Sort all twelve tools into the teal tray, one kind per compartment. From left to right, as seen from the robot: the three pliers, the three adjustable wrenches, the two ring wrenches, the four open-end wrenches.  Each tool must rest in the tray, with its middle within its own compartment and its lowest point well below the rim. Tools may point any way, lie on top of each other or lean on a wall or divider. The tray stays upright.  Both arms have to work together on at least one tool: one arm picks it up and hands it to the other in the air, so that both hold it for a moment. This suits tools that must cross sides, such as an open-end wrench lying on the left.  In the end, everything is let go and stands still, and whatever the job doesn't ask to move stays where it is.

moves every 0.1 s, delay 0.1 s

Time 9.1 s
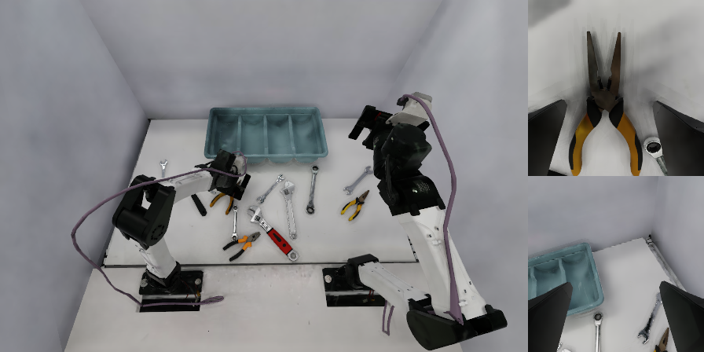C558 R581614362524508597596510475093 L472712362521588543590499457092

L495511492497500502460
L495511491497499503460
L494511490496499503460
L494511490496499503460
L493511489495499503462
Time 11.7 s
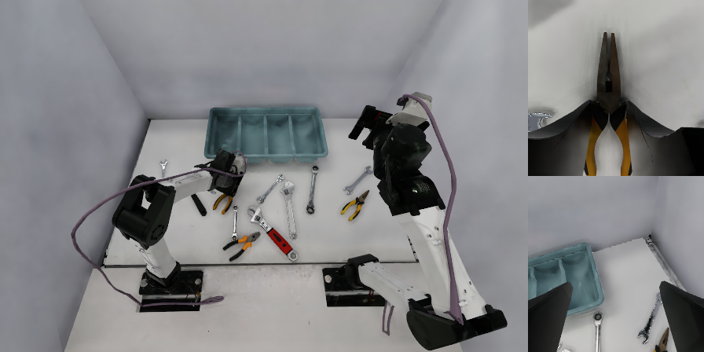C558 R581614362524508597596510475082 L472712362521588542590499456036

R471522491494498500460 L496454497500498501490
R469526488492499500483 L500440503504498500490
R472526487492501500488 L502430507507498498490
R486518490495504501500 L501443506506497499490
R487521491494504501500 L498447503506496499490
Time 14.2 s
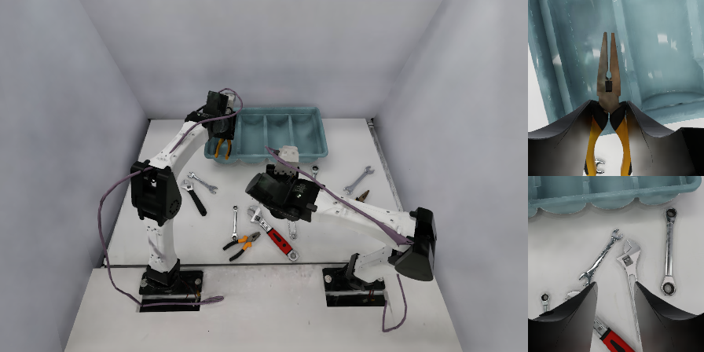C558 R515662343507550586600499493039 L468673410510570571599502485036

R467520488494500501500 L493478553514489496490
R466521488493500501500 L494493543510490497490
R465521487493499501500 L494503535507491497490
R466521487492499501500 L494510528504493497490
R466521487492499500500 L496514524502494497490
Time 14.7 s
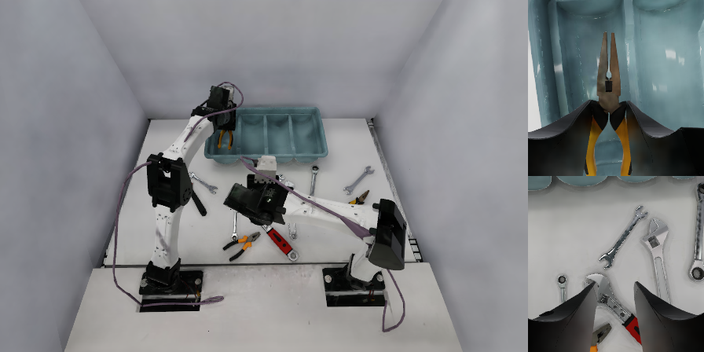C558 R501672339504558582600498496039 L467681423505568573600501492036

R465522487492499500500 L497515522502495498490
R466522487492499500500 L498515518501495498490
R467524486492498499500 L499513515501496497490
R467524486492498499500 L500511515501496497490
R468524486492498499500 L499508514501497497490
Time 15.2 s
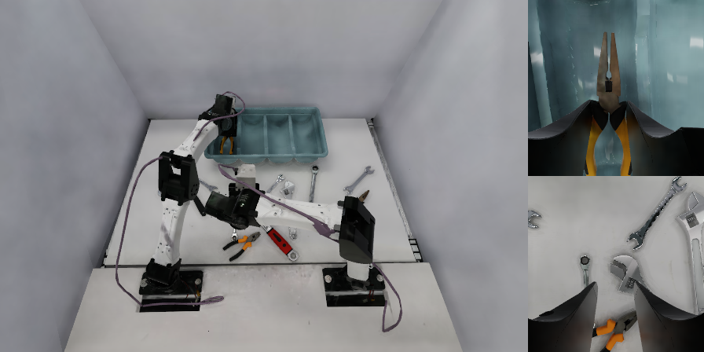C558 R487682335501566575600498500039 L466697427503574568600502494036

R473530488491498499500 L499504513503497497490
R479535489491498499500 L500502510503497497490
R487529492492499499500 L501496508504497497490
R490525495494499501500 L502498509505497497490
R493521497495499502500 L502504508505497497490
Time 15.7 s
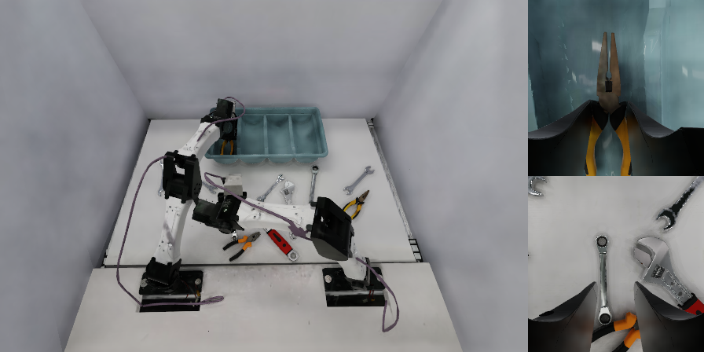C558 R480694331500574568600496503039 L465703428502575566600502495036

R495514499497500502500 L501503507504498497490
R499511499 L501499506504498498490
R501507500 L501494506504498498517
R503506501 L501493506504498498517
R504506501 L501493506504498498516
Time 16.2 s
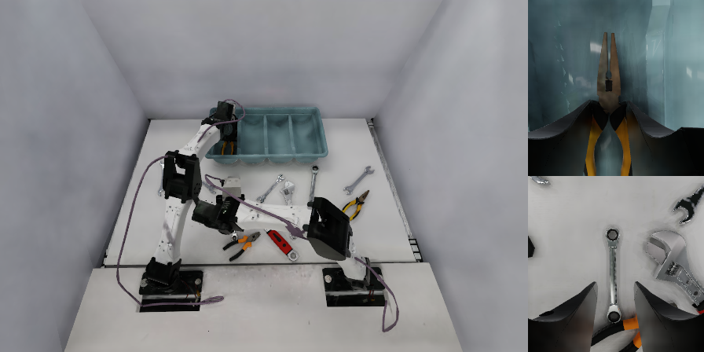C558 R477696330497575566600501504039 L465705429502574567600501495043

R504506501500500497500 L501494505503498498500
R505506501500500497500 L500495503502498498500
R505506501500500496500 L500495502502498498500
R505506501500501496500 L500496502502498498500
R506506501500501496500 L501483500503498498500
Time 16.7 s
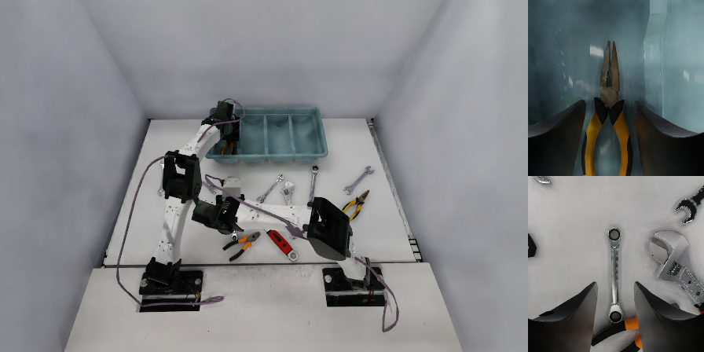C558 R477696330496575566600501504039 L465705430503573568600501495052

R506505501500501496500 L501469498504498498500
R505504501500500496500 L500454496506498498500
R505504501500500496500 L499439494507498498500
R505504501500500496500 L498428492509497498500
R506504501500501497500 L491423489509497498487
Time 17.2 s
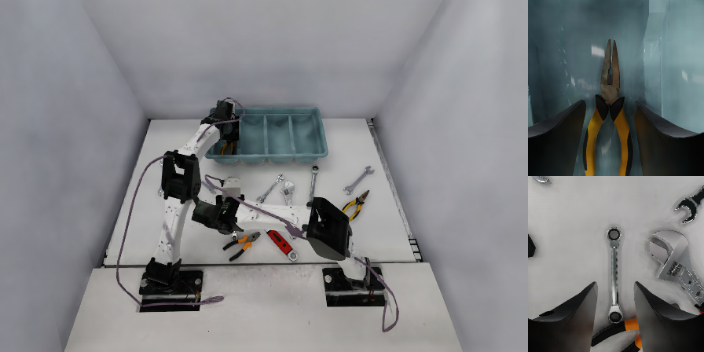C558 R477697330496575566600501504039 L465701429503573569600501495052

R505504501500501497500 L485425485508496499487
R505504501501501497500 L480436481505496499490
R505504501501500497500 L472452476502496500500
R505503501501500497500 L462465473500495500500
R505503501501500497500 L459473473499495500500
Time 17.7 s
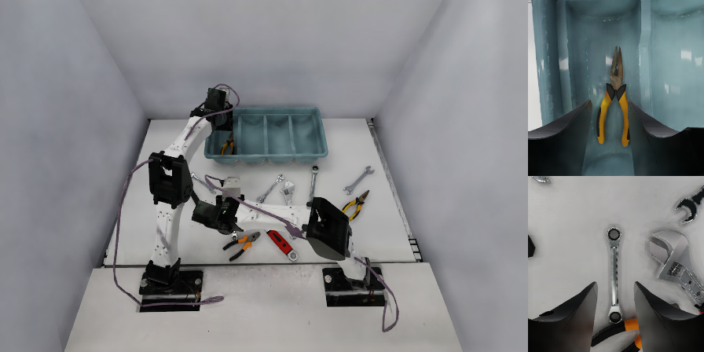C558 R477697330496576565600501504039 L460682424502569573600500497039

R505503501500501497500 L458475474499495500500
R505503501500501497500 L461475475499497500500
R505503501501501497500 L465478475499498500500
R505503501501500497500 L464480474499498499500
R505503501501500497500 L463483473499498499500
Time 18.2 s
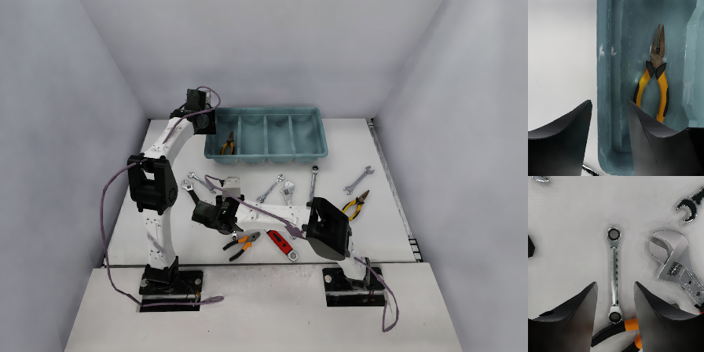C558 R477697330496576565600501504039 L445681416498572569600500504039

R505503501500500497500 L465484474499498499500
R505503501501501497500 L465486474500498500500
R505503501501501497500 L465488475
R505503501501501497500 L468490475501499500500
R505503501501500497500 L467490479503499500500
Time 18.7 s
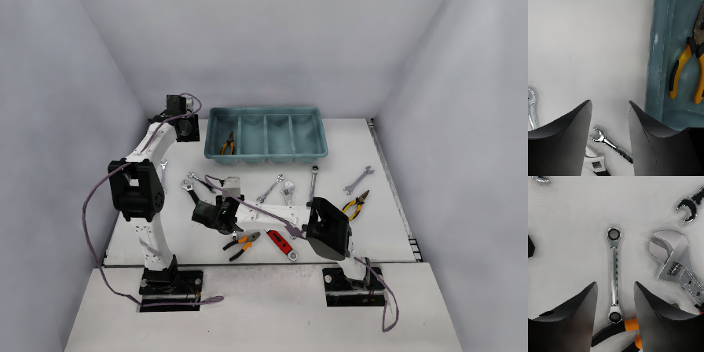C558 R477697330496576565600501504039 L428684405495578563600500508039

R505503501501500497500 L466490482505498500500
R505503501501500497500 L469492483505499500500
R505503501501501497500 L468493483506499500500
R505503501501501497500 L467493485506499501500
R505503501500501497500 L469493485506499501500
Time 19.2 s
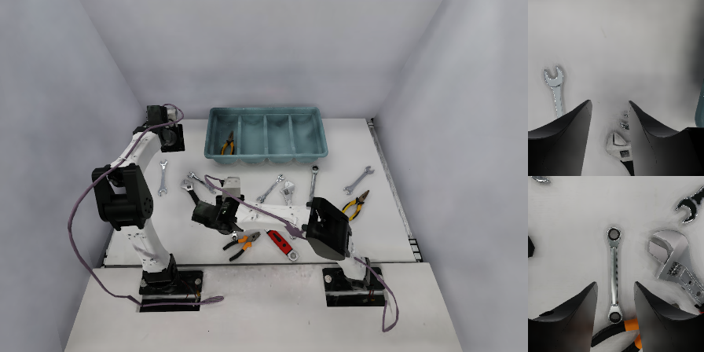C558 R477697330497576565600500504039 L414689397492579561599500513039

R505501501 L468495486506499501500
R505500501 L469497486506500501500
R504500501 L471498486506500501500
R504499502 L482492493506501501500
R504499502 L489493498506501501500
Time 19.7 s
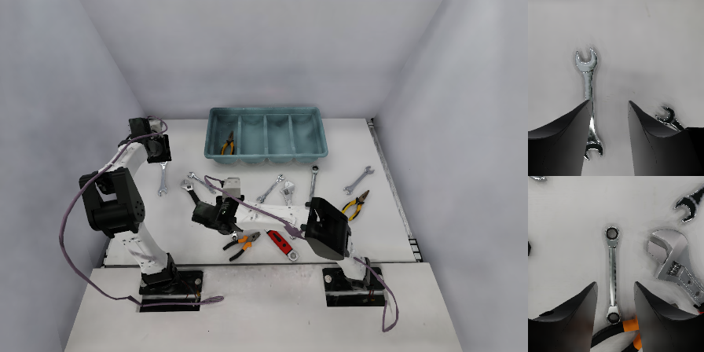C558 R477698330497576565600499504039 L401695389490580559598499517039

R504499502 L494495501507501501500
R504499501 L495500500506501501500
R503499502 L495501498505500501500
R504499502 L494496501505500501500
R504499502 L495492503506500501500
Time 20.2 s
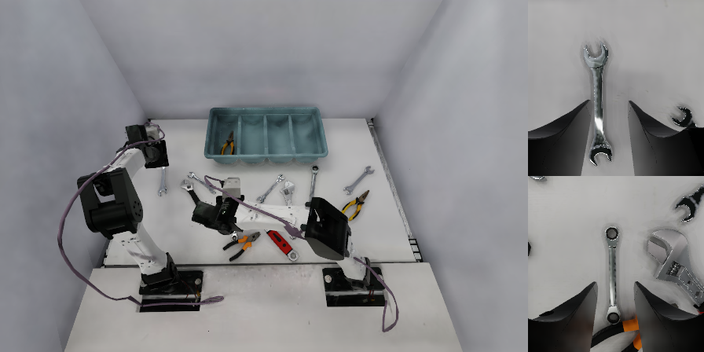C558 R478698330498576565600499504039 L399699388490579561599499517039

R503499502 L497493503505500501500
R503499502 L499496502504500501500
R503499502 L500499502503500501500
R503499502 L500500501503500501500
R503499502 L500502501
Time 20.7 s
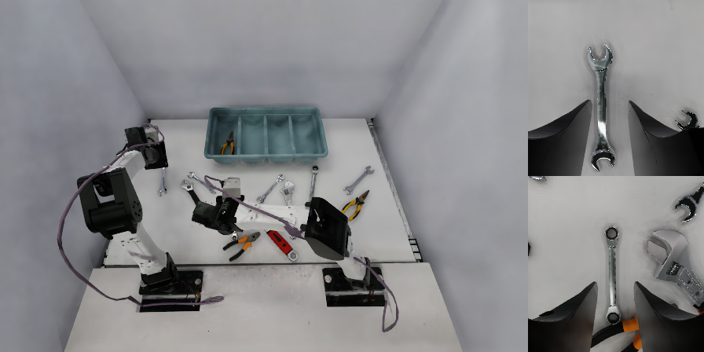C558 R478698330498576565600499504039 L398700388489578562598500517039

R503499502 L500501501
R502498502 L500499502
R500497502 L499496502
R500497502 L500497502
R500497502 L500497501
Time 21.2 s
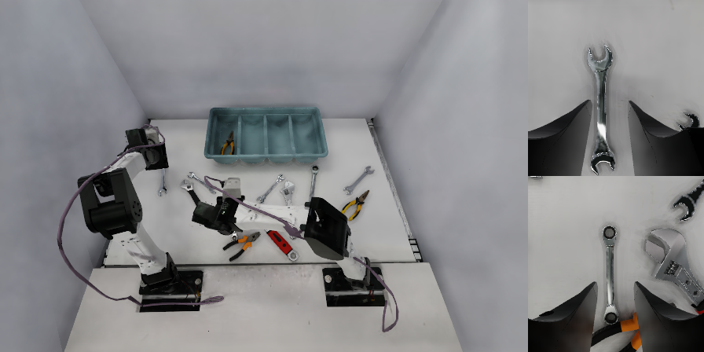C558 R478698330499576565600498504039 L398701388489577563598500517039

R499497503 L500498501
R499497503 L500497501
R499497503 L500497501
R499497503 L500498501
R499497503 L500498501
R499497502 L500498501
R499497502 L500498500
R499497502 L500498500
R499497502 L500498500
R499497502 L500498500
R496507501502499501500 L495504499
R493517500 L490511498
R493527499 L489519497
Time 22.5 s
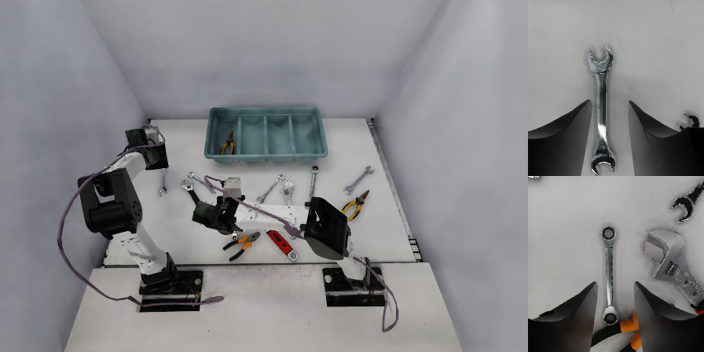C558 R478699330498576565600498504039 L397702388489576564598500518039

R494535498501498500500 L491525497500499500500
R497537497 L496527499
R497532498 L500524502
R496522498 L500514504
R496519499 L500511505503501500500
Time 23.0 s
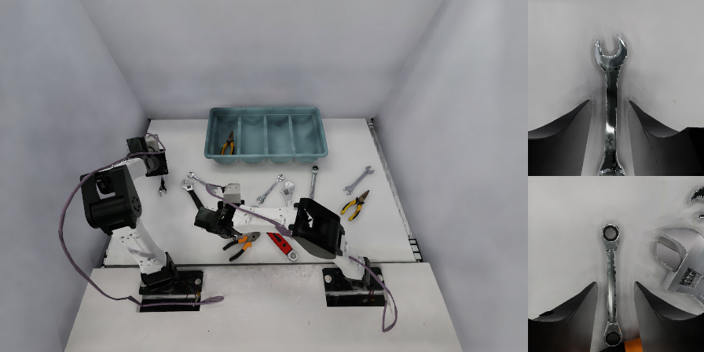C558 R477710330499576565600497504039 L395711386488577562598500519039

R498517498 L500512503
R499519498 L501515501
R500516497 L502516498
R501514496 L502516495
R503514495499498498500 L503516492496500499500
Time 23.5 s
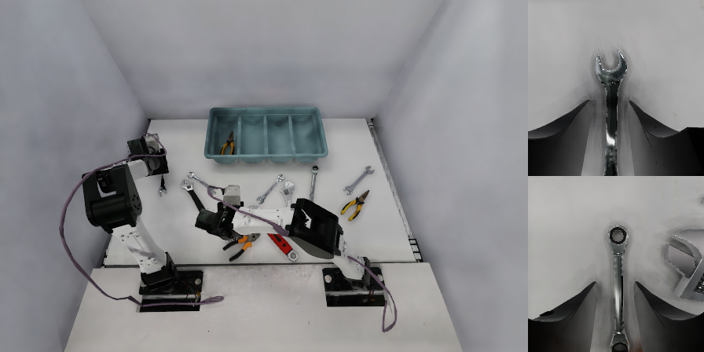C558 R476712331497575566600500504039 L394711390487573567598500518039

R504514495499498497500 L503516490495500499500
R504514495499498497500 L503516490495500498500
R504514495499498497500 L503516489494500498500
R504514495499498498500 L503516489494500498500
R504514495499498498462 L503516489494500498461
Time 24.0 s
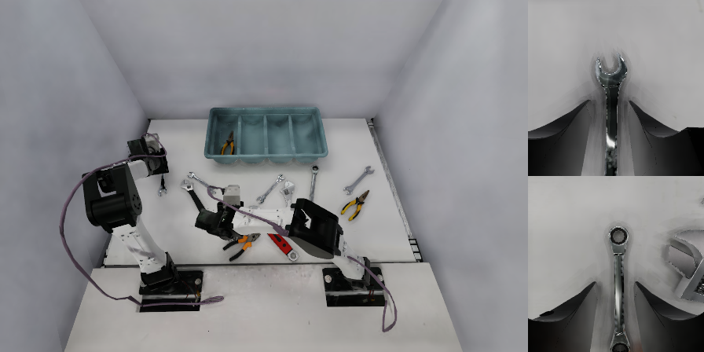C558 R476712331497575567600500504039 L394711390487573568598500518039

R504514494499498498462 L503516489494500498461
R503514493498498498476 L502516489494500499475
R504515493498498498492 L502516489494499499489
R504515493498499498492 L502516489494499499489
R504515493498498498492 L502516489494499499489
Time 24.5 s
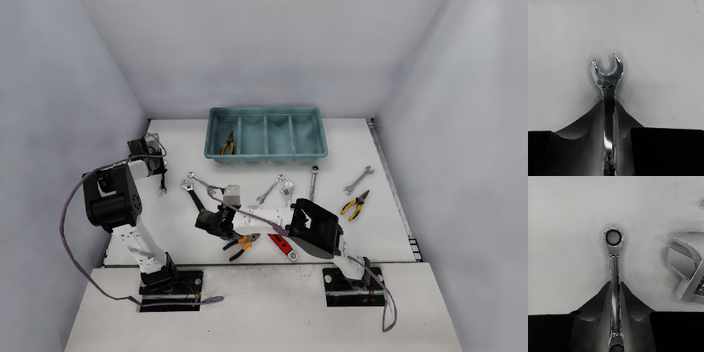C558 R476712332497574567600500504010 L394711390488572568598499518012

R504507493498498498492 L501508489494499499490
R504500493498498498492 L502501489494499499490
R504500493498499498492 L502501489494499499490
R504500493498499498492 L502502489494499499490
R503500494498499498492 L502501489494499499490
R503500494498498498492 L502502489494499499490
R502500494498498498492 L502502489494499499490
R501500493 L501502489494499499490
R501500493 L502502489494499499490
R501500493 L502502489494499499490
R501500494 L502501489494499499490
R501500494 L502502489494499499490
R501500495 L502502489494499499490
R501500495 L502502488494499499490
R501500495 L501501489494499499490
R501500495 L502502489494499499490
R501500495 L502502489494499499490
R501500495 L501501489494499499490
R501500495 L502501489494499499490
R501500495 L502502489494499499490
R501500495 L502502489494499499490
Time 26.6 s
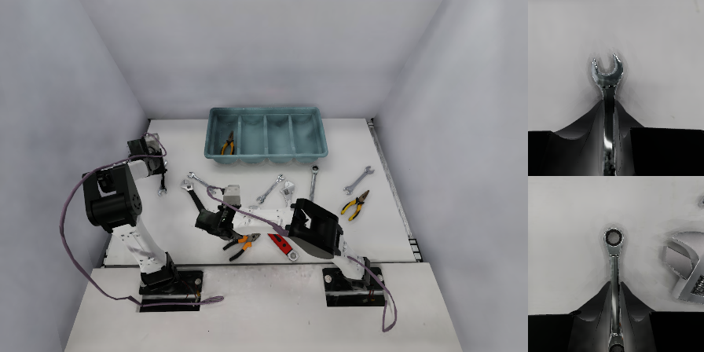C558 R476712331498574567600498505010 L394711390488572568598499518012

R500500496 L502502489494499499490
R500500496 L501502489494499499490
R500500496 L502501489494499499490
R500500496 L502502489494499499490
R500500496 L501501489495499499490
R500500496 L501501490495499500490
R500500496 L501502490495499500490
R500500496 L501501490495499500490
R500500496 L501501489495499499490
R500500496 L501501490495499499490
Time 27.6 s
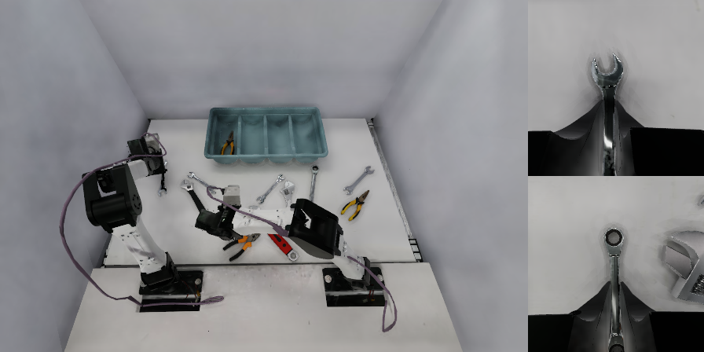C558 R476712331498574567600498505010 L394711390489573567598499518012

R500500497 L501501490495499500490
L501502489495499500490
L501501490495499500490
L501502490495499499490
L502501490495499499490
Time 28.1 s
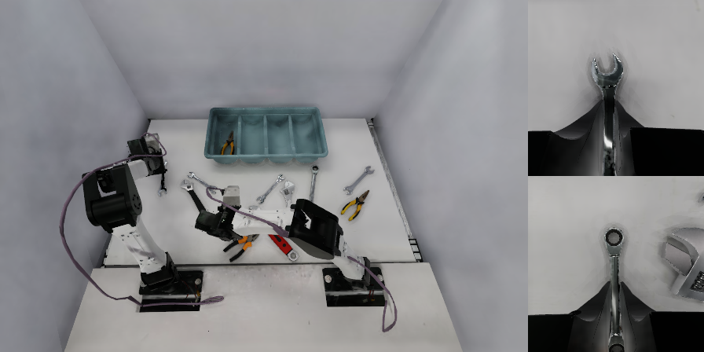C558 R477712330498575566600498506010 L394711390489573567598499518012

R499486501500501501491 L501490490495499500490
R498473501 L501478490495499500490
R500454509501500503491 L505459489495499497490
R500436519504501505491 L508441491498500496490
R506436534506501506491 L516436495503500492490
R509442546508502507491 L523437499507500488490
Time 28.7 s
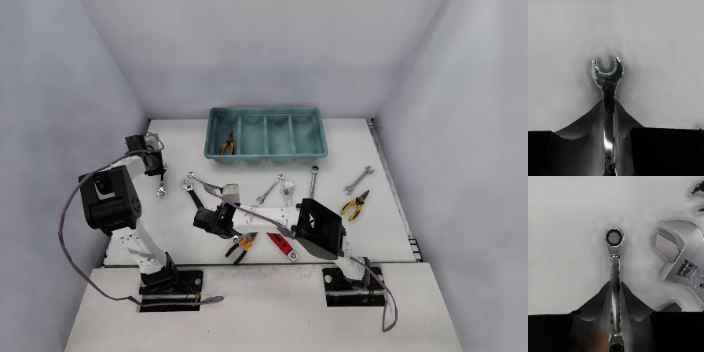C558 R478702329497578562600496509010 L396705385491580560598497518012

R515456555508503505491 L531447498508500483490
R511472545507503503491 L525462500506500486490
R510477543507501503491 L527466501507500484490
R508475543508500504491 L530464502508500484490
R510470550509500505491 L535460502510500481490
